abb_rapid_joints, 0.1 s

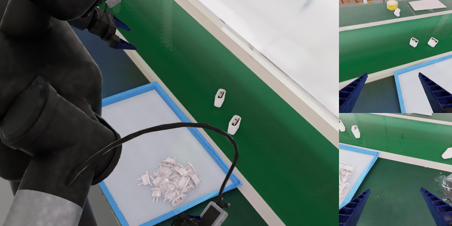R joints 48 -55 1 -130 -18 10 -70, 247 -329 117, 78 19 -59, 26 -96 3, 103. L joints 24 36 26 -142 57 59 96, 342 308 242, 78 -24 -58, -28 -96 2, 103. Camera -44 -566 955, 34 56 -75, 85 -52 0
T_ROB_R: MoveAbsJ [47.8,-54.9,1.3,-130.4,-18.1,10.5,-69.7], vmax, fine, tool0;
T_ROB_R: g_MoveTo 103.4;
T_ROB_L: MoveAbsJ [23.9,35.6,26.0,-142.5,56.9,59.4,96.5], vmax, fine, tool0;
T_ROB_L: g_MoveTo 103.4;

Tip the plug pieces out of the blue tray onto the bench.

T_ROB_R: MoveAbsJ [46.9,-56.5,0.1,-134.2,-19.9,18.7,-67.7], vmax, fine, tool0;
T_ROB_R: g_MoveTo 97.6;
T_ROB_L: MoveAbsJ [21.7,37.9,25.4,-142.8,55.2,64.3,91.9], vmax, fine, tool0;
T_ROB_L: g_MoveTo 97.1;
